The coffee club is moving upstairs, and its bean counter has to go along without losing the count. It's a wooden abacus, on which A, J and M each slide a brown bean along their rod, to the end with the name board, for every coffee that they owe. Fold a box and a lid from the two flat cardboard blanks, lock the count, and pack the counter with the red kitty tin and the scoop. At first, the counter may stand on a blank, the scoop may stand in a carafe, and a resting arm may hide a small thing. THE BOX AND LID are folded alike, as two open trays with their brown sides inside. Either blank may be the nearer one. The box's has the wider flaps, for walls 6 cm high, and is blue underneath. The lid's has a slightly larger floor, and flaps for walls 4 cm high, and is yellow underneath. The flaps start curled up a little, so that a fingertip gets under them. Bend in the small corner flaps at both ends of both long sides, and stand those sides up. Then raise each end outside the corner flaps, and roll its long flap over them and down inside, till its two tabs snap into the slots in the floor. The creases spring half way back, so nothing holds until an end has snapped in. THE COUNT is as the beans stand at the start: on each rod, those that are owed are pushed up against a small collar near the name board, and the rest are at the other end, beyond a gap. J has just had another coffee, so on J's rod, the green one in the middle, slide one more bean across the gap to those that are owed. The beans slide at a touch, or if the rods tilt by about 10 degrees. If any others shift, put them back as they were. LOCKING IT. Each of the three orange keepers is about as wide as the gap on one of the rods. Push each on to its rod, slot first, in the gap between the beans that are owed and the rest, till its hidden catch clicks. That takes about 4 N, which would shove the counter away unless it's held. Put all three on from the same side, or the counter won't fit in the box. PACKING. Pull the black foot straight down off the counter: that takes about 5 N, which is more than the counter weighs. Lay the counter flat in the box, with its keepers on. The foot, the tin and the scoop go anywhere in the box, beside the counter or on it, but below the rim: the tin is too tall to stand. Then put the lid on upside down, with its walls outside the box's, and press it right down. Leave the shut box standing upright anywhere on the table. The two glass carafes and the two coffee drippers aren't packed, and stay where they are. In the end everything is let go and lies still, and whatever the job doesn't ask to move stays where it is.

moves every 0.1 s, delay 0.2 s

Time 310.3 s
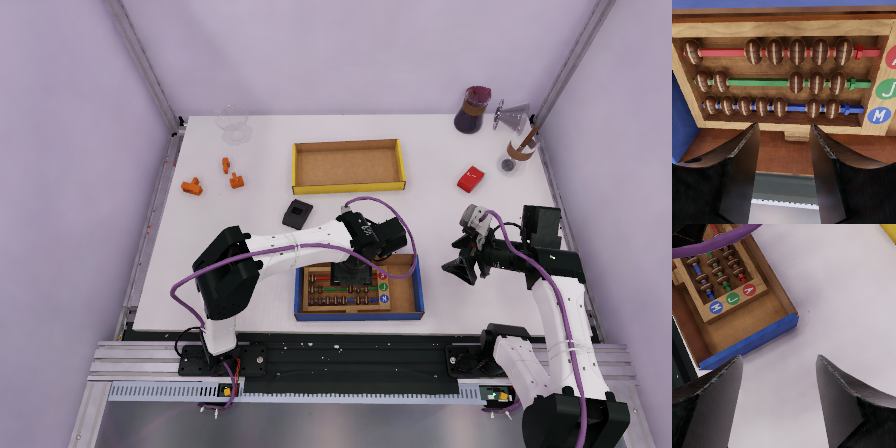C560 R559700347422548540548504588058 L502725339491596525600509499040

L475486510504499499500
L479488509504500499500
L482489508504500499500
L481490506504500500500
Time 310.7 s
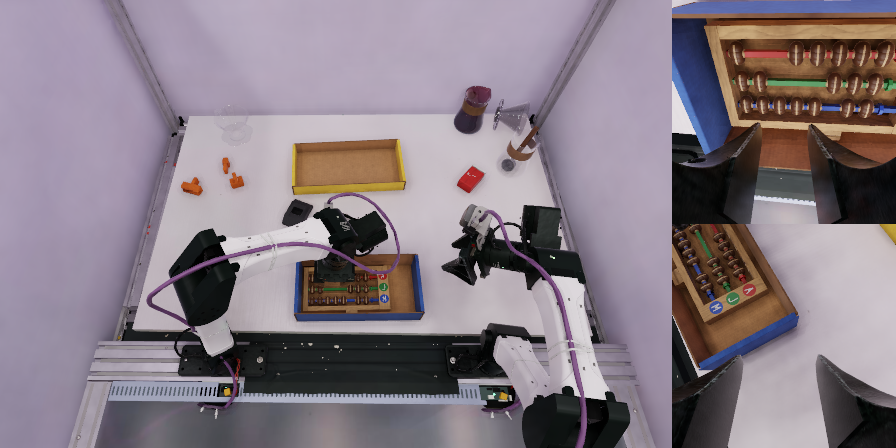C560 R559700347422548540548504588058 L494723340491596525600510500037

L482488508504499499500
L485488508505499498500
L485489507504499499500
L486490507504499499500
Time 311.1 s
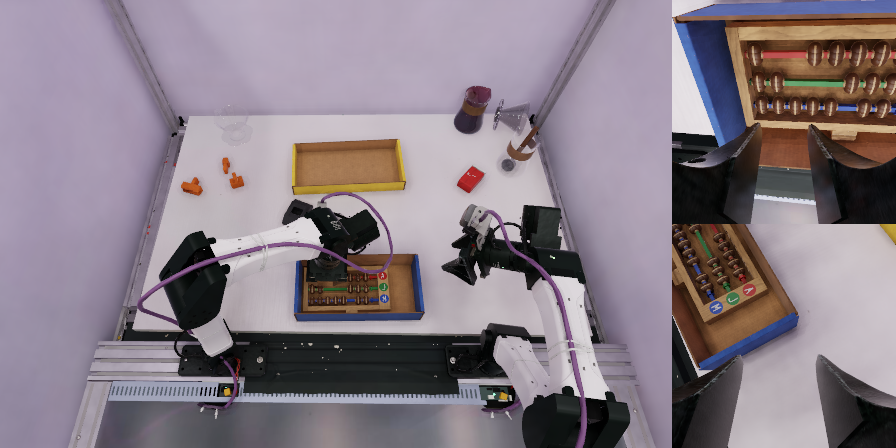C560 R559700347422548540548504588058 L490723340490596525599510499037

L487490508504499499500
L487491507504498499500
L490491507504498499500
L493491506504498499500
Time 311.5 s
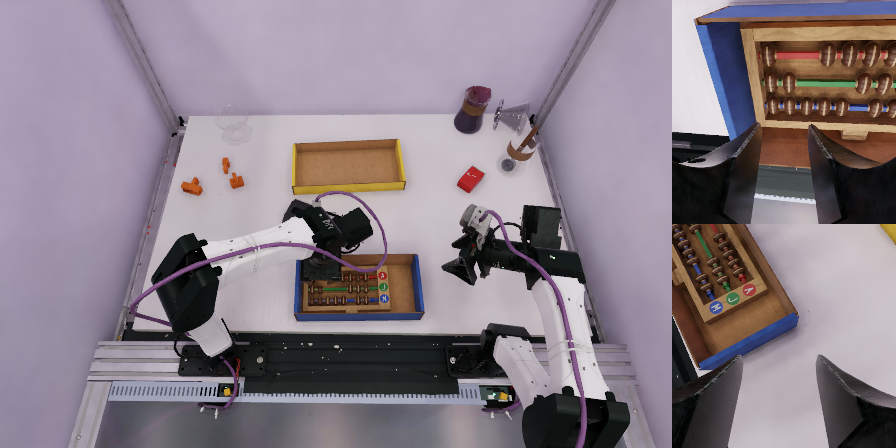C560 R559700347422548540548504588058 L487722340490596526599511499037

L495492506504499499500
L495492506504499499500
L496492506504499499500
L496492506504498499500
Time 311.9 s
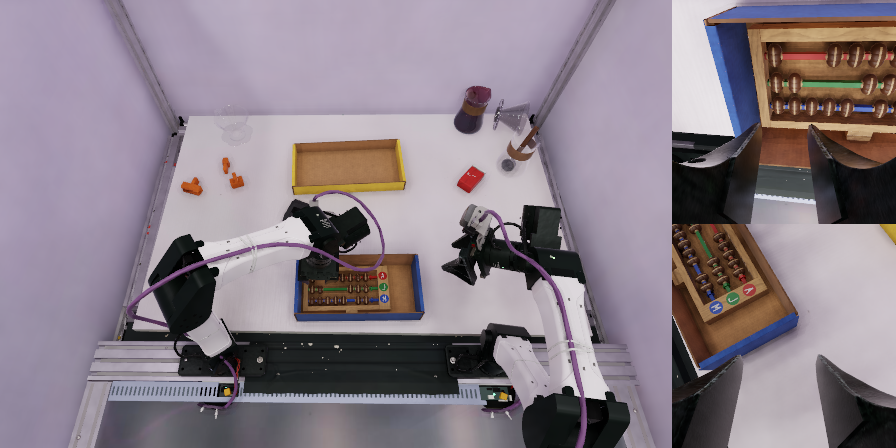C560 R559700347422548540548504588058 L486722341490596526599511498037

L496492506504498498500
L496492506504498498500
L496492506504498498500
L497491506504498498500
L497491506504498498500
L497492506503498498500
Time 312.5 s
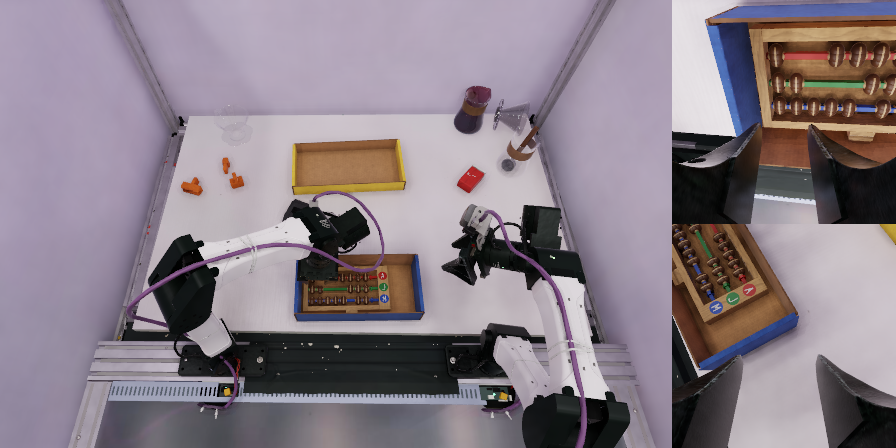C560 R559700347422548540548504588058 L485722341490596526599511498037

L498494505503498499500
L498495505
L498495504
L498495504
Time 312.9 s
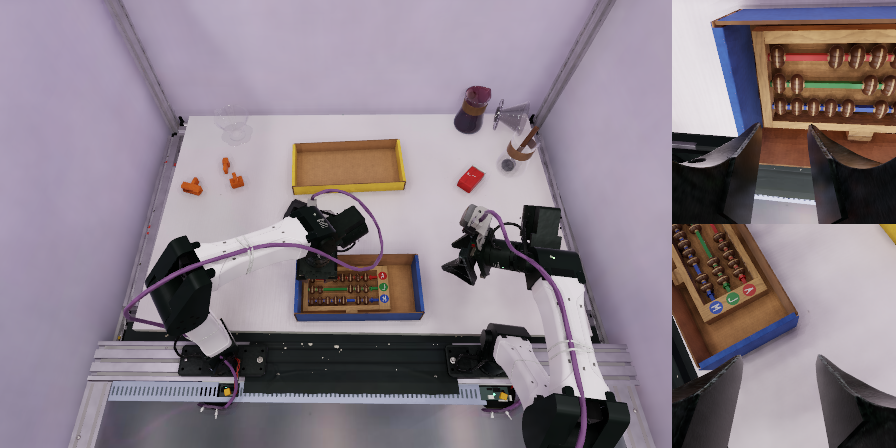C560 R559700347422548540548504588058 L485721341490596527599510499037

L499495504
L499495504
L499495504
L498495504
L499495504
L499495503
L499495503
L499495503
L499495503
L499503503502499499481
L500511503502498499481
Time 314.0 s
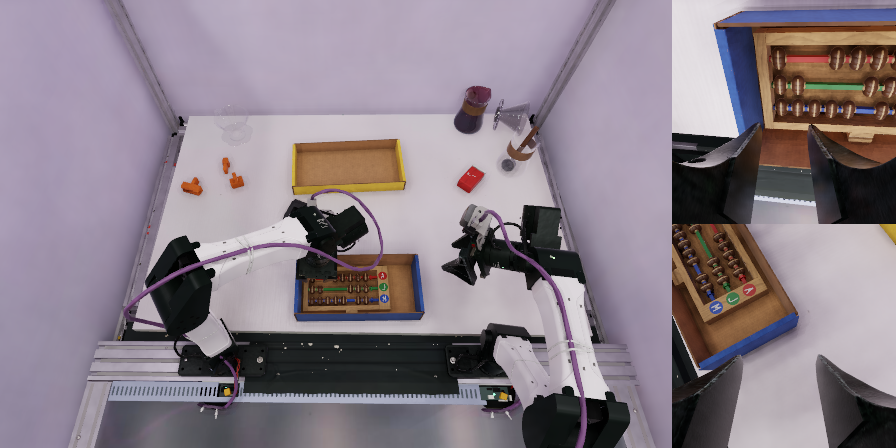C560 R559700347422548540548504588058 L485721341490596528599511499037

L500518503501498499469
L502522503501498499482
L504523504501498498490
L504524504
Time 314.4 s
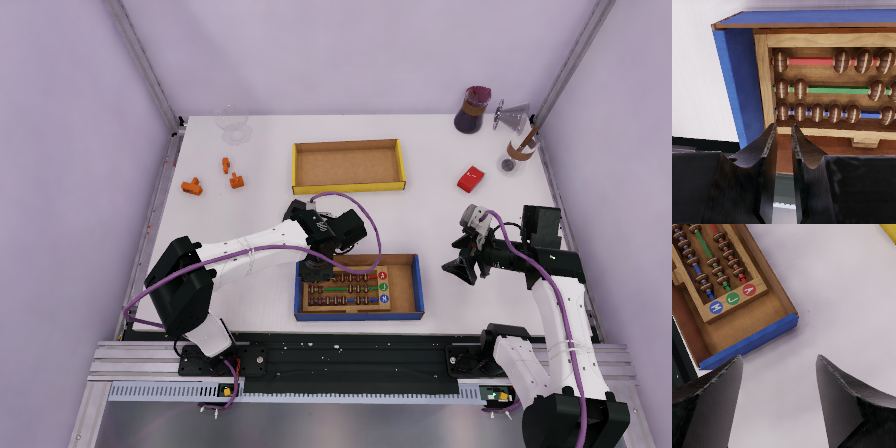C560 R559700347422548540548504588058 L484725341490595528599511499000

L504519504
L504518504
L504517504
L503518502
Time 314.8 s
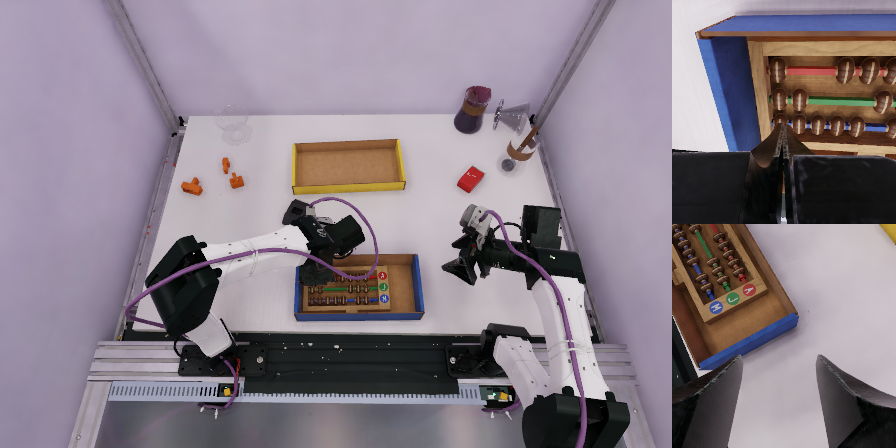C560 R559700347422548540548504588058 L484729341491595529600510500000

L501515501
L501514502
L502513502
L501515502
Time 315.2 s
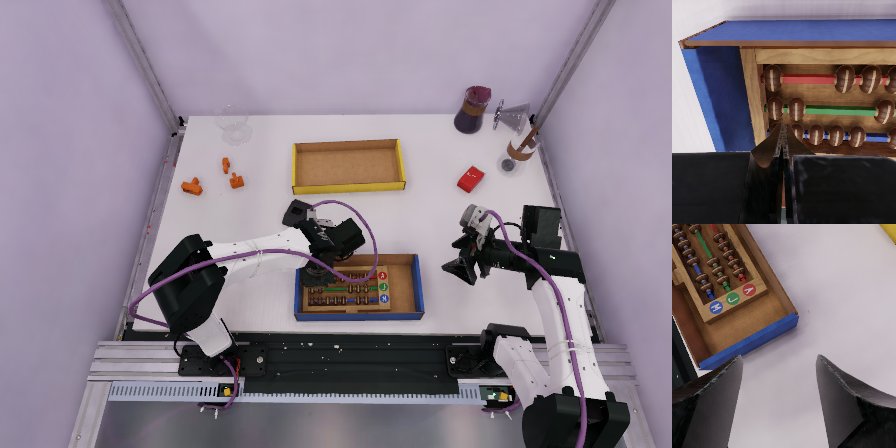C560 R559700347422548540548504588058 L485733342491595529600509500000

L500516501
L500515501
L501511501
L501508501
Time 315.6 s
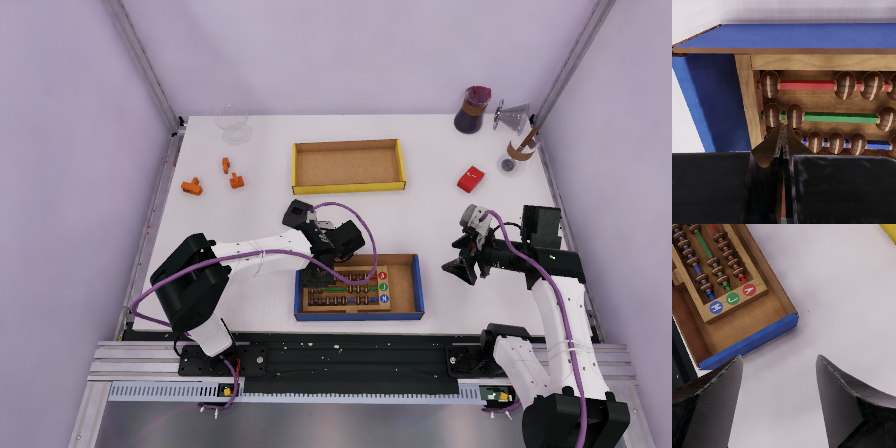C560 R559700347422548540548504588058 L485735342491595529600509500000

L501507501
L500506500
L499506500
L499506500
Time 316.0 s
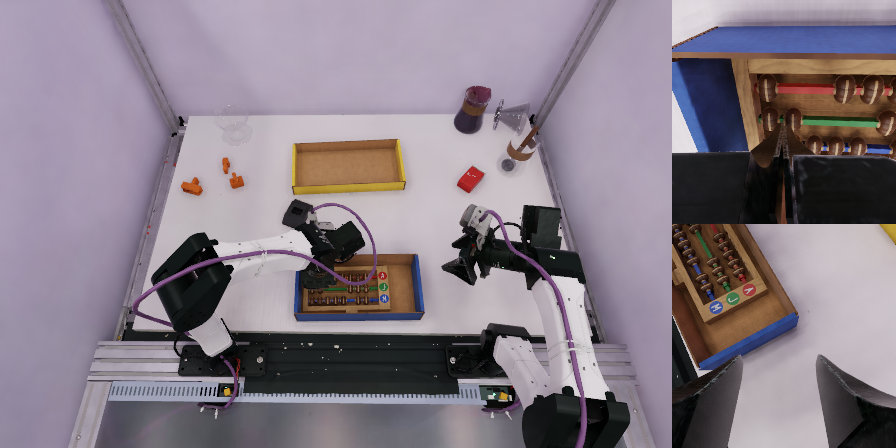C560 R559700347422548540548504588058 L485736342492595530600508500000

L499506500
L499506500
L499506500
L499506500
L499504500
L500502500
hold
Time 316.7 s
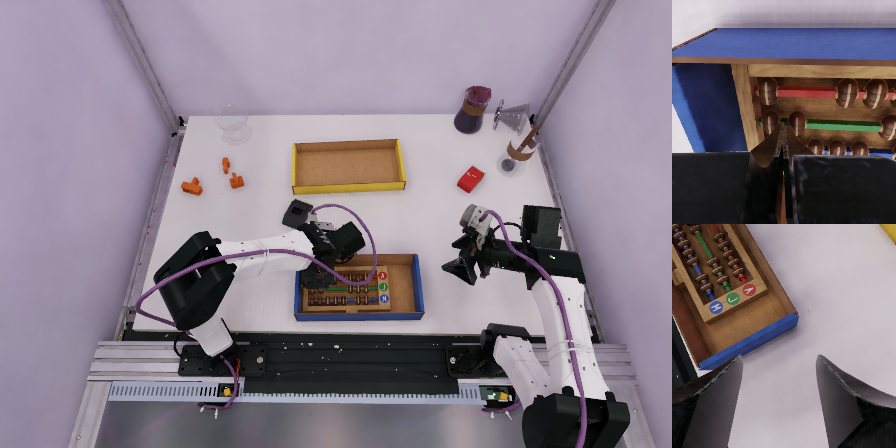C560 R559700347422548540548504588058 L485737342491595529600510500000

hold
L506501500
L512501500500499498500
L518501500
L524501501500499496500
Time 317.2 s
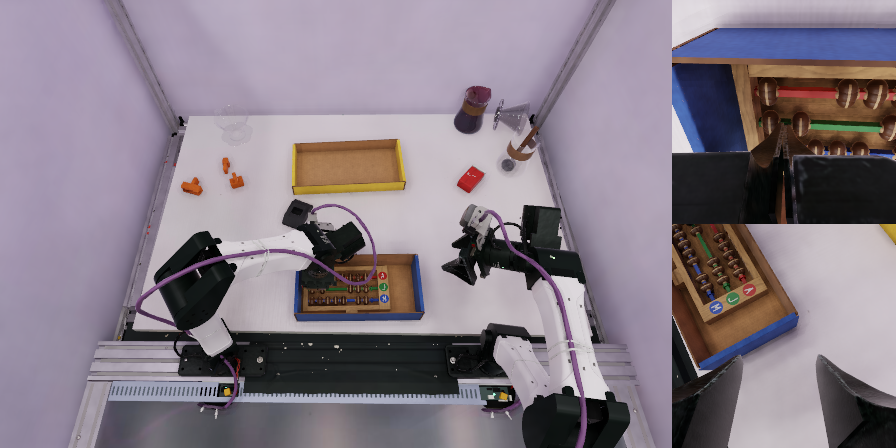C560 R559700347422548540548504588058 L485737342490595529600510501000

L529501502501499495500
L534501502502500493500
L537500503502500492500
L539500504502500491500
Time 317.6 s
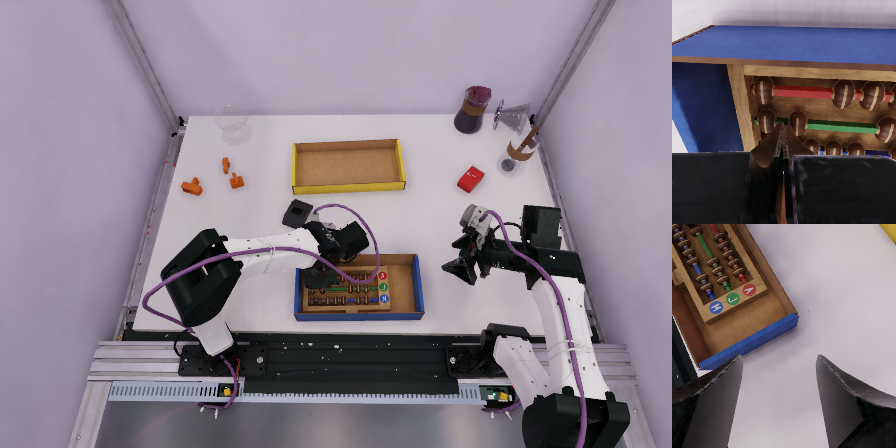C560 R559700347422548540548504588058 L487737342488596527599512501000

L537500505502500491500
L536500504502499490500
L534500504502499490500
L534500504502499490500
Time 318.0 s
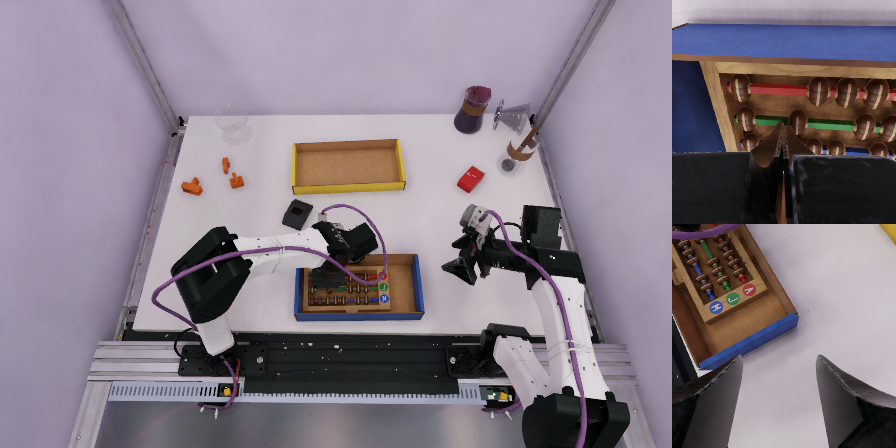C560 R559700347422548540548504588058 L491737342489596527599512501000

L531500504502500491500
L529500504502500491500
L525491504502500492500
L522482504502500492500
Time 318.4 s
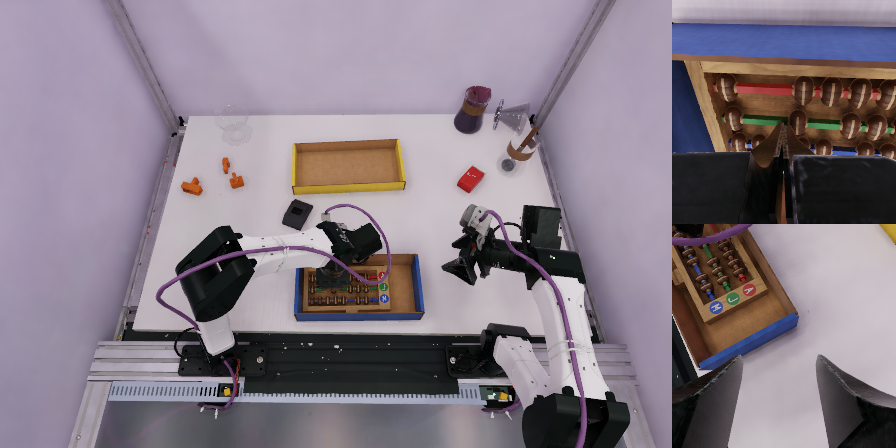C560 R559700347422548540548504588058 L493737342489596527599510502000

L520473504502500492500
L514465501501501494500
L507451500500501495500
L501439500500501496500
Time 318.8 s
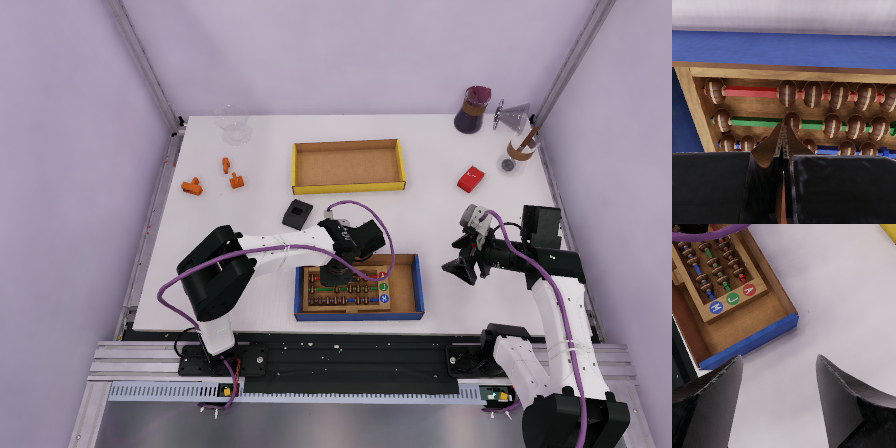C560 R559700347422548540548504588058 L497734344493595529600506503000

L490443509500500496514
L478455517500499497511
L468472521499498499511
L466481524498499501511
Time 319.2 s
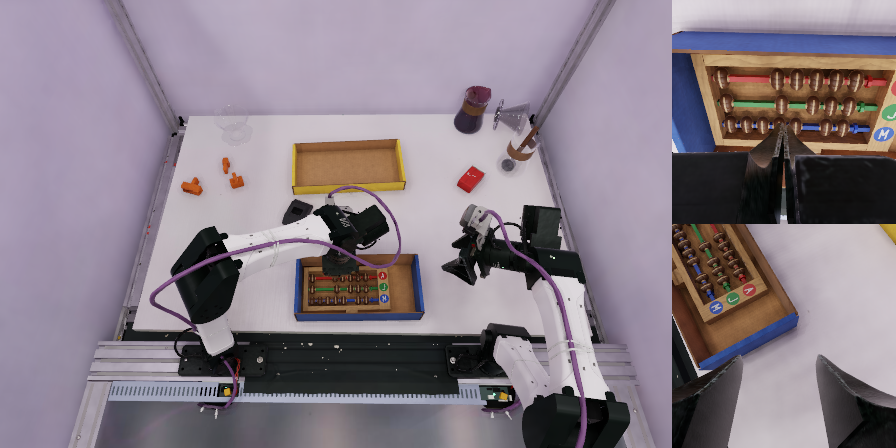C560 R559700347422548540548504588058 L496722348496595531600503506012

L470483524499501499510
L472482526500502498508
L472481529501502497512
L474480530502502497511
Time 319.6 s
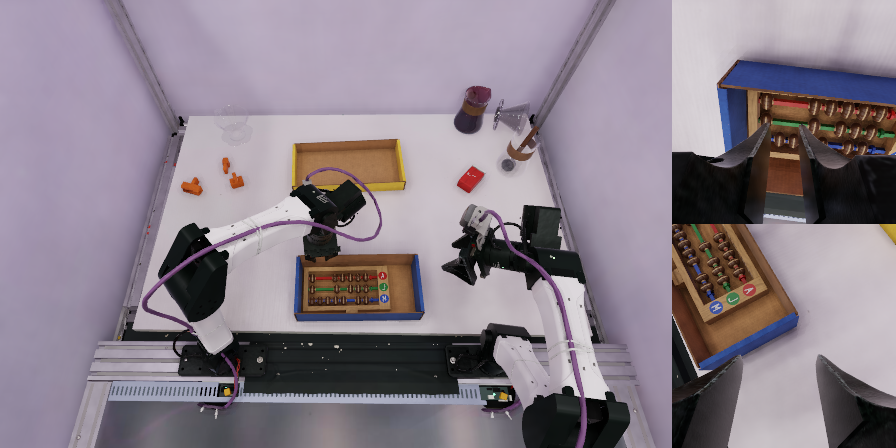C560 R559700347422548540548504588058 L484721357490595529599506513022

L476480532503502496508
L478480534503502495506
L478482535503502495505
L478484537504502496500
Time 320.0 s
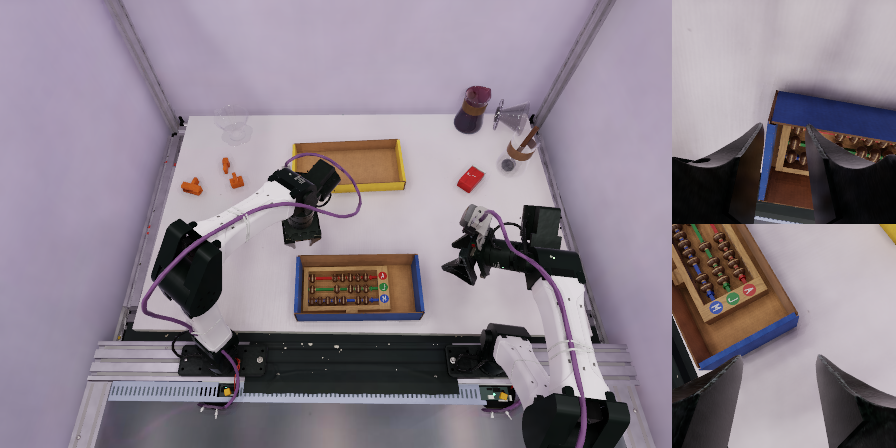C560 R559700347422548540548504588058 L473719366488595527598507518034

L479489537503503496500
L479493538503503497500
L479494538503503497500
L478494540503502497500
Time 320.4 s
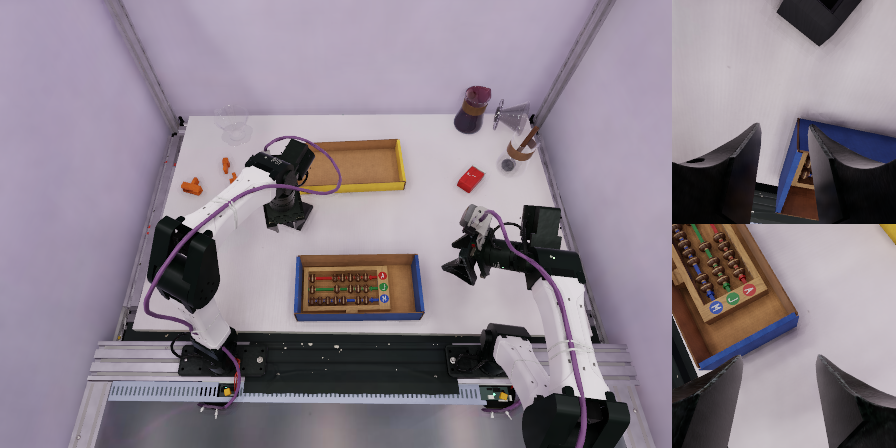C560 R559700347422548540548504588058 L464717375488595528597506522038

L479493541504502497500
L478493542504502497500
L478494541504502497500
L478493541504502497500
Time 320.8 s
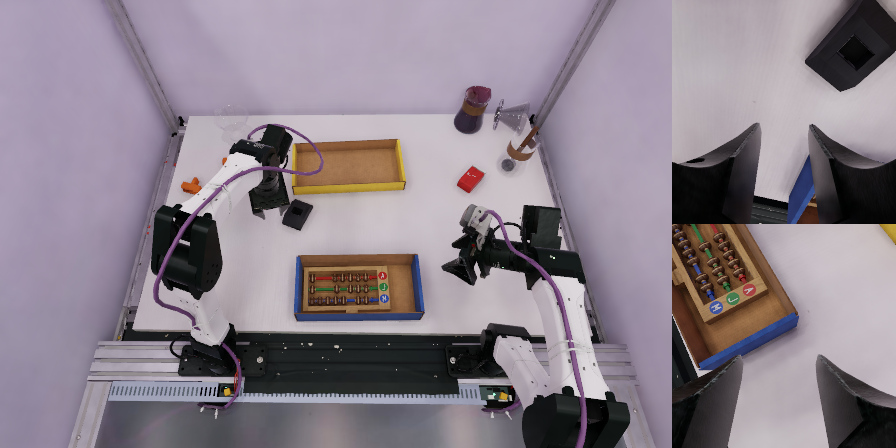C560 R559700347422548540548504588058 L453719387486595528596506527038

L478493541504502497500
L477493541504501497500
L477494541504501497500
L476494539504501497500
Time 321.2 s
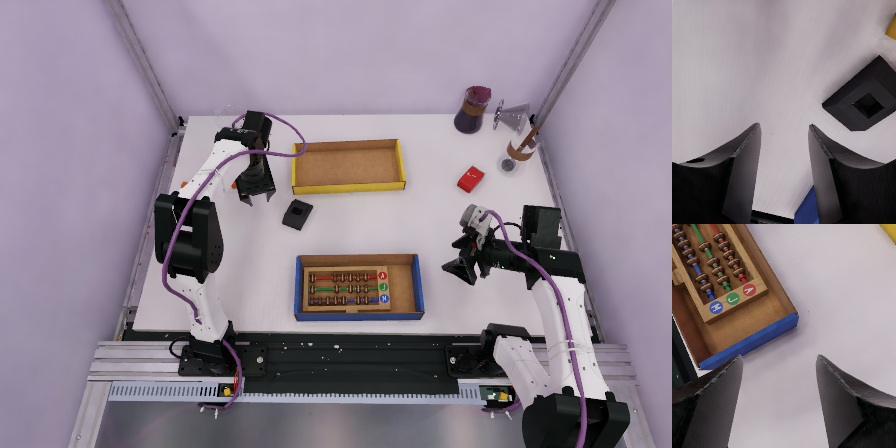C560 R559700347422548540548504588058 L444720398485595528595506531038

L476497538503501497500
L476499536503501498500
L479500534503502498500
L487499523502503498500
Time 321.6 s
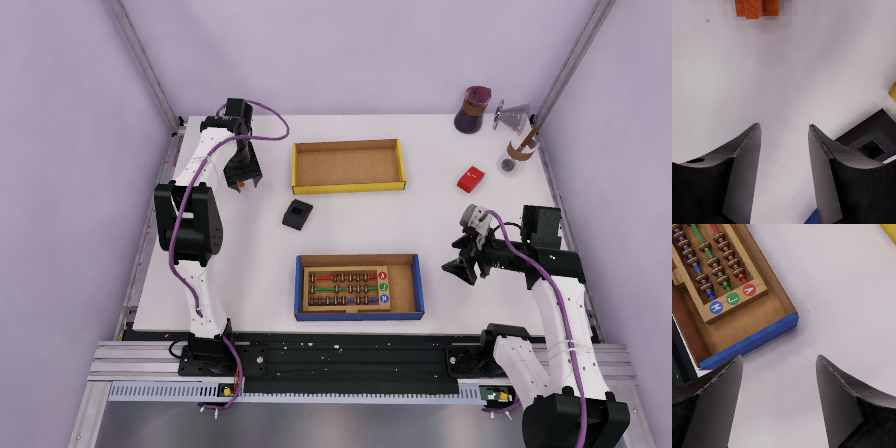C560 R559700347422548540548504588058 L434721410484594530593504536038

L491498520502503498500
L494496518502503498500
L494495519502503498500
L493497517502503498500
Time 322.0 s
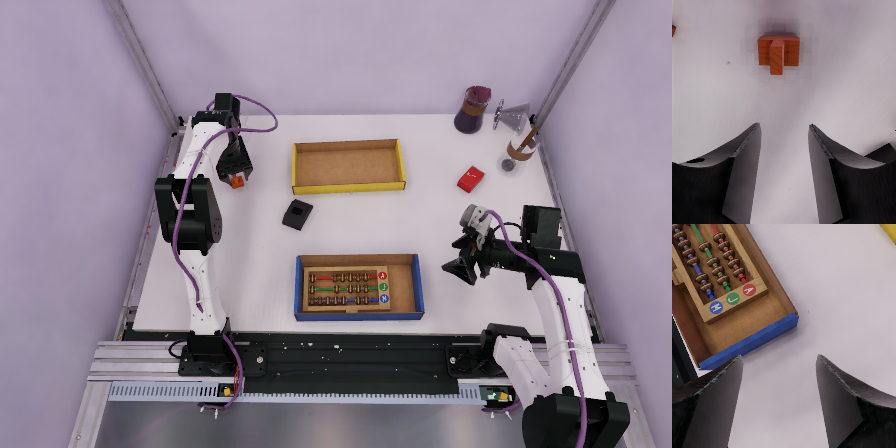C560 R559700347422548540548504588058 L428724416484594530593504537038

L495497512501503498500
L497496510501503498500
L499494510502503498500
L500493511502503497500
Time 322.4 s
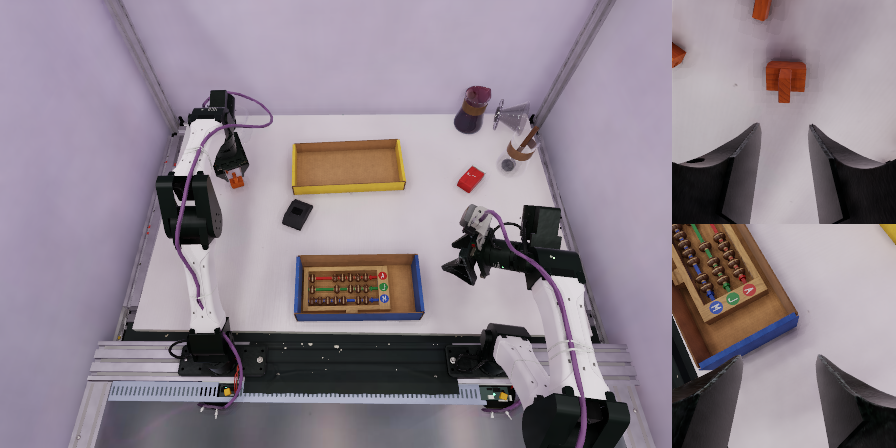C560 R559700347422548540548504588058 L424726420483594529592505539038

L499494510502503497500
L499494511502503498500
L501494508502503498500
L503493506502503498500
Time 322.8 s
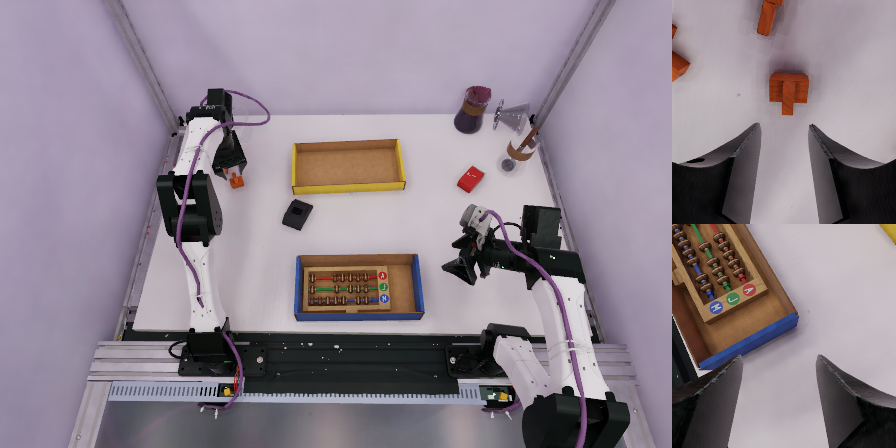C560 R559700347422548540548504588058 L422727422483594530592504539038

L505491505502503498500
L505491505502503498500
L505491505502504498500
L505491504502503498500
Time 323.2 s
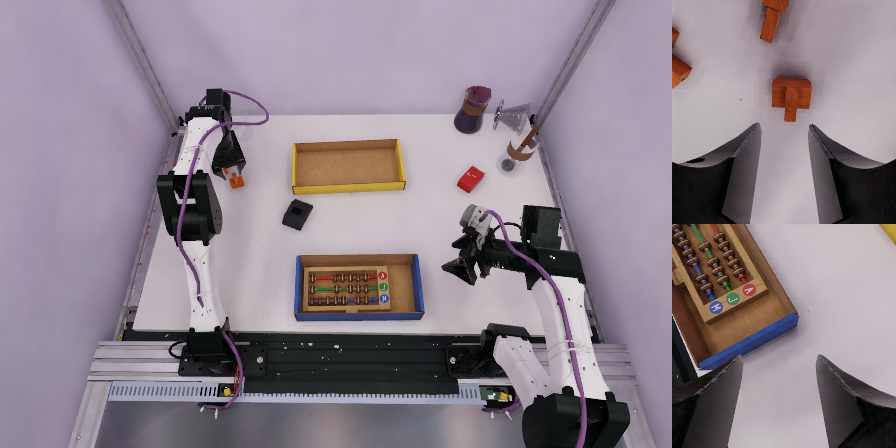C560 R559700347422548540548504588058 L422727422483594529592504539038

L505491504502503498500
L505492504502503498500
L505492504502503498500
L505492504502503498500
L505492504502503498500
L505492504502503498500
L504492504502503498500
L503493504502503499500
L502496502
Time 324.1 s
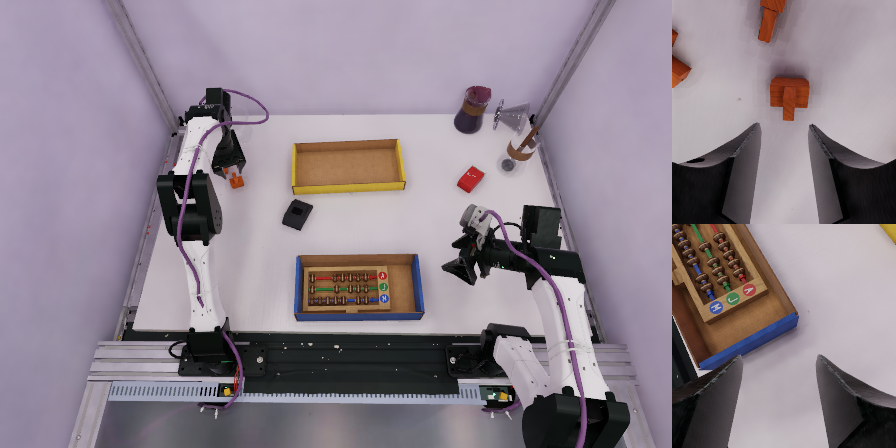C560 R559700347422548540548504588058 L423726423484594530592503538038

L502498500
L502498500
L501498500
L502498500
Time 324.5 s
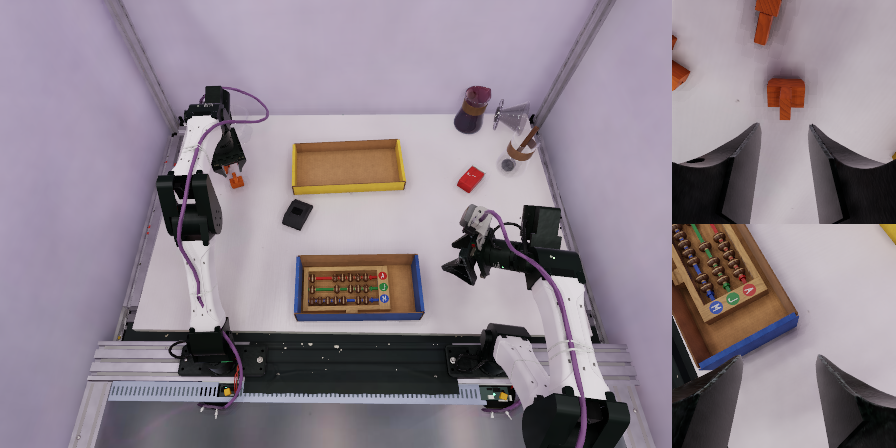C560 R559700347422548540548504588058 L423726423485594531593502537038

L502498500
L502498500
L501498500
L501498500
L501498500
L501498500
L512482489500503499500
L522466478499506499500
L532466467499507499495
L538466461500507500495
L542473458501507500500
L531481473502504500500
L528490476503502499495
